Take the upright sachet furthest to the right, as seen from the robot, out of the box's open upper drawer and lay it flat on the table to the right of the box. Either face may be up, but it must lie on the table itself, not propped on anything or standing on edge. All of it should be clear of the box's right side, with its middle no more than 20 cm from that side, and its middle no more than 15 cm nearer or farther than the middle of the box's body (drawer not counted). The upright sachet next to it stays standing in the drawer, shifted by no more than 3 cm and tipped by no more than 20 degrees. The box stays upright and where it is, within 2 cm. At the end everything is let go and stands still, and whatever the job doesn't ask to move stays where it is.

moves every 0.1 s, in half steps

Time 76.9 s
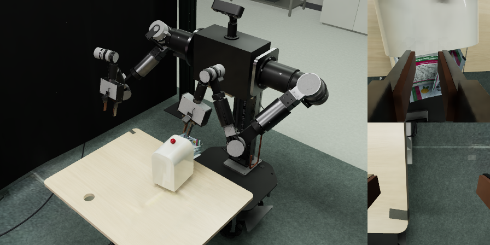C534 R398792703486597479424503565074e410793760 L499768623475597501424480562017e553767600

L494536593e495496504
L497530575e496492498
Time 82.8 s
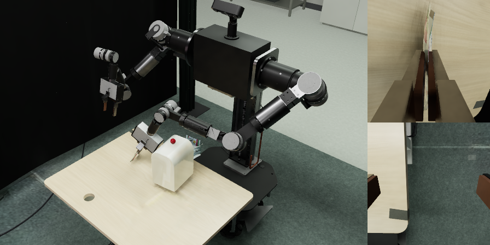C534 R398792703486597479424503565074e410793760 L440815648462589526423454544002e549759599

L500500500502500499540
L500500500502500499540
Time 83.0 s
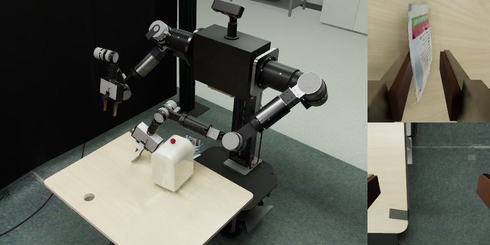C534 R398792703486597479424503565074e410793760 L440815648462589527423454543030e549759599

L502500499500500500540
L500500500500500500527
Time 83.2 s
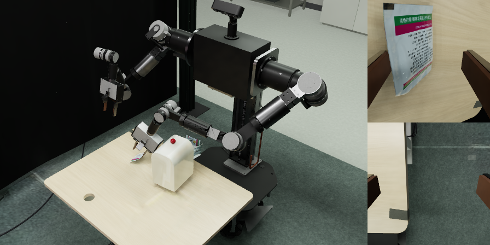C534 R398792703486597479424503565074e410793760 L441815648462589527423454544059e549759599

L500500500500500500514
hold
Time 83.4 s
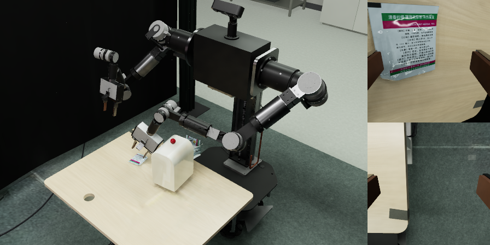C534 R398792703486597479424503565074e410793760 L440815648462589527423454544067e549759599

hold
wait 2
L505486496500500500505
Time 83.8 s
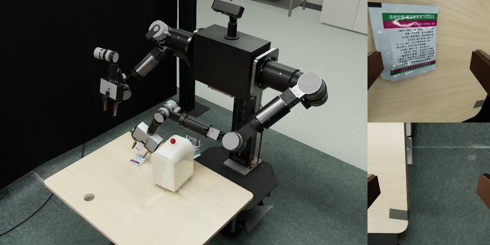C534 R398792703486597479424503565074e410793760 L441815648462589527423454544069e549759598

L509474495500500500505
L505452496e497496500
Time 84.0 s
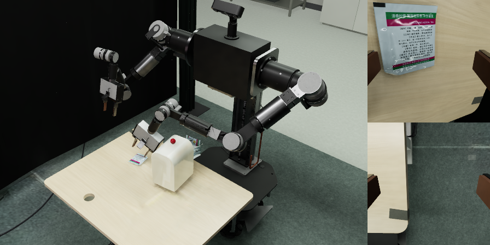C534 R398792703486597479424503565074e410793760 L442811647462589526423454544072e549758597

L503434497e492482499
L498432501
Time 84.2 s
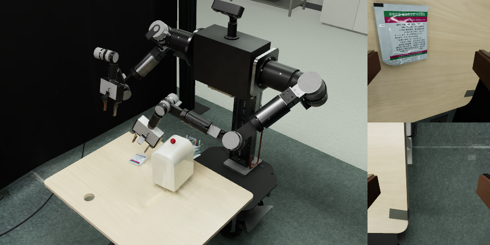C534 R398792703486597479424503565074e410793760 L442804647462589527423454544072e548756597

L497438500
L500452500
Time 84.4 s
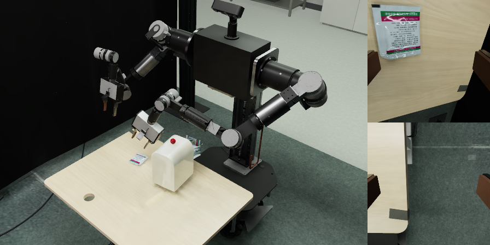C534 R398792703486597479424503565074e410793760 L442798647462589527423454544072e547753596

L499464498
L497480500
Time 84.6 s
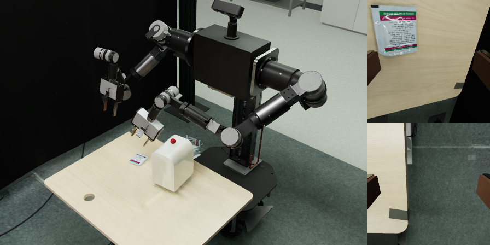C534 R398792703486597479424503565074e410793760 L442795647462589527423454544072e546751595

L500494500
hold
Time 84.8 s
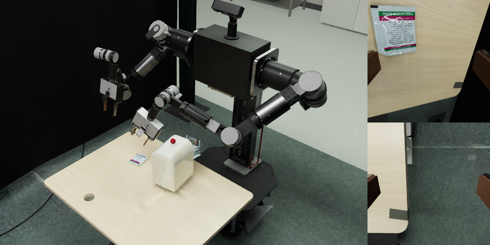C534 R398792703486597479424503565074e410793760 L442795647462589527423454544072e546750595

hold
hold
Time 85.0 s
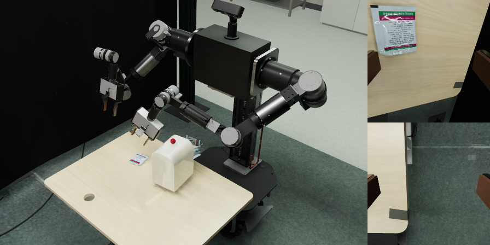C534 R398792703486597479424503565074e410793760 L442795647462589527423454544072e546750595

hold
hold
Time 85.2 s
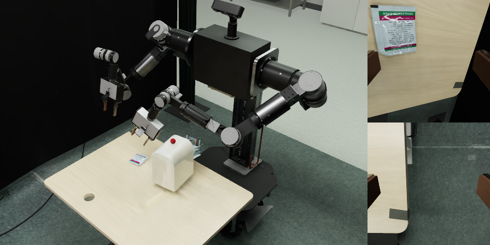C534 R398792703486597479424503565074e410793760 L442795647462589527423454544072e546750595

hold
hold
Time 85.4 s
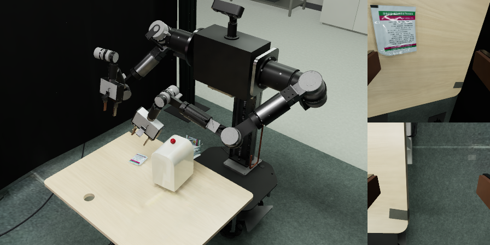C534 R398792703486597479424503565074e410793760 L442795647462589527423454544072e546750595

hold
hold
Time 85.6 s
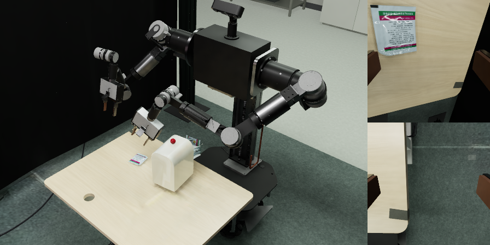C534 R398792703486597479424503565074e410793760 L442795647462589527423454544072e546750595

hold
hold
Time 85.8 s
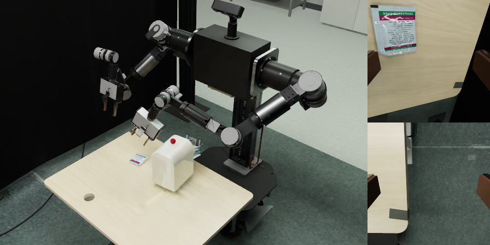C534 R398792703486597479424503565074e410793760 L442795647462589527423454544072e546750595

hold
hold
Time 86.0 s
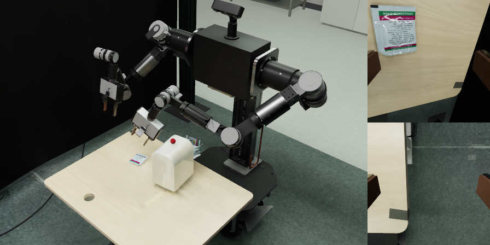C534 R398792703486597479424503565074e410793760 L442795647462589527423454544072e546750595

done
